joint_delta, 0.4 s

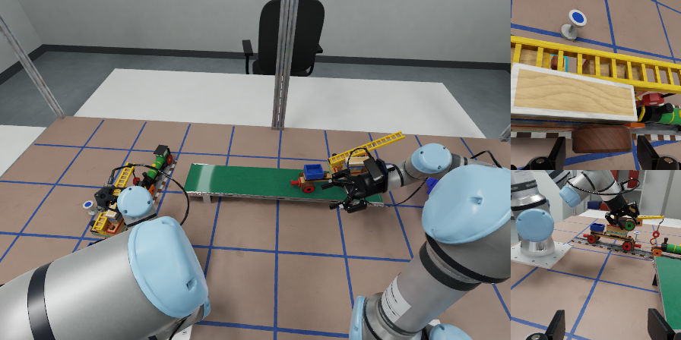R joints 70 -82 114 -62 -37 200, 404 -147 221, -21 93 -31, 97 25 8, 72. L joints -57 -75 -155 1 96 -55, 388 492 146, 49 43 -76, 87 -13 48, 66. Camera -110 57 897, 67 3 -74, 6 -100 1

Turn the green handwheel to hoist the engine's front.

R500500500500500500499 L493577502421504494500
